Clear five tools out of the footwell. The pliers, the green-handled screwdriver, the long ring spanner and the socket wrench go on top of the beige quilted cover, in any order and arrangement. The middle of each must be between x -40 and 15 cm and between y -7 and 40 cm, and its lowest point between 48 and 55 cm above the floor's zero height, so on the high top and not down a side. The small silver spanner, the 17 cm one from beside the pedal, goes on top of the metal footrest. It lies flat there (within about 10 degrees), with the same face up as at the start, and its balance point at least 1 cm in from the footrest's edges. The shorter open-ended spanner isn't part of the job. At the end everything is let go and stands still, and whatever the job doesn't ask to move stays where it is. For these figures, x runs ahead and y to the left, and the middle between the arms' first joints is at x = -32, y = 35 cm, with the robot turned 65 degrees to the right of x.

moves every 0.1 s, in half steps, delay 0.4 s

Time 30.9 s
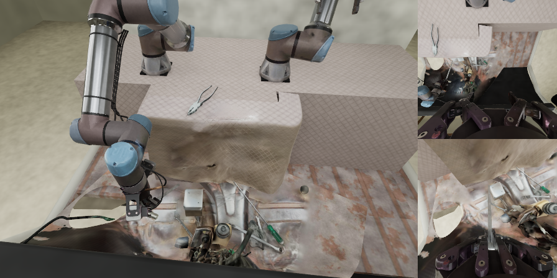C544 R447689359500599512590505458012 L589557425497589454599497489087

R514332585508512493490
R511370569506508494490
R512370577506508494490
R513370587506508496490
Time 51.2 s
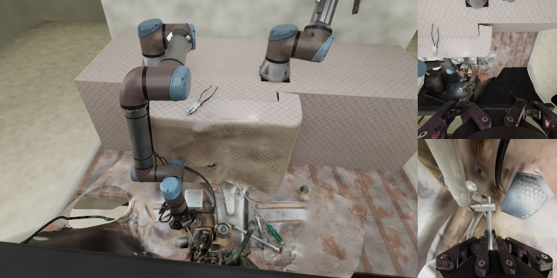C544 R476772377515599493414510451012 L589557425497589454599497489087

hold
hold
hold
hold
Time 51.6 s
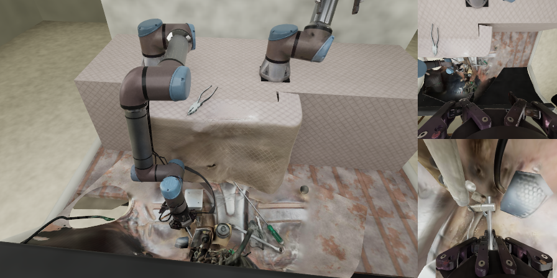C544 R476772377515599493413510452012 L589557425497589454599497489087

R498498498500502502490
R498496500
R498494500500506504490
R498494500
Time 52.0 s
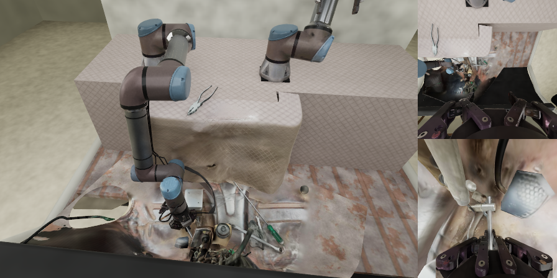C544 R476773378515599493413510452012 L589557425497589454599497489087

R496492498500506504490
R496490498500506504490
R496490498500506504490
R496492498500508504490
R494492500500510504490
R494494500500510502490
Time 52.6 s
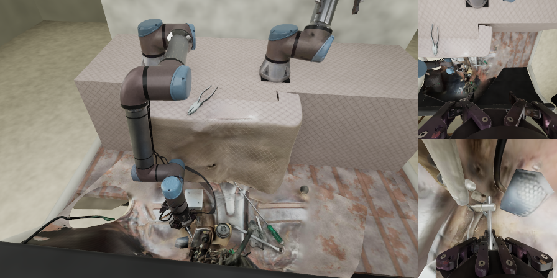C544 R476772378514599493412509454012 L589557425497589454599497489087

R494494500500510502490
R494494498500512502490
R494494498500512502490
R494494498500512502490
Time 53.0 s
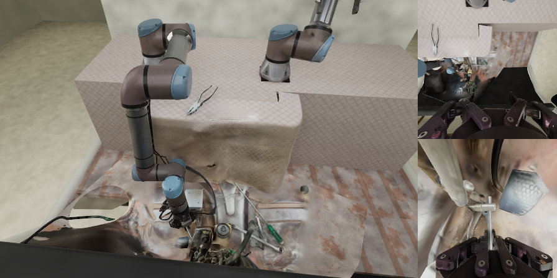C544 R475772378512599493410508456012 L589557425497589454599497489087

R494494500500512502490
R494494500500512502490
R494496500498510500490
R494496500498508500490
